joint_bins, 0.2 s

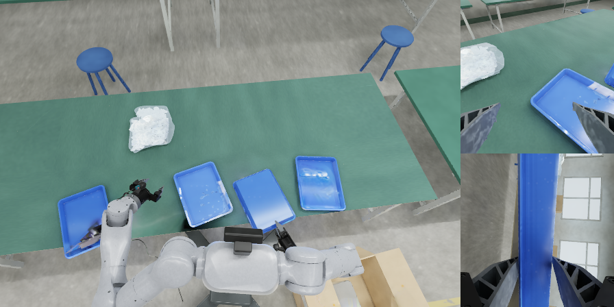R joints -70 -38 -23 -74 -13 19 -76, 266 -207 15, 89 44 -14, 12 6 99, 32. L joints 138 -44 -134 -111 -40 27 -37, 359 406 240, 78 -29 -56, -36 -93 0, 83. Camera -87 45 1406, 48 1 -88, 6 -100 2

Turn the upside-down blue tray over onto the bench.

141 146 127 95 122 139 141 77 128 128 128 128 128 128 128 255
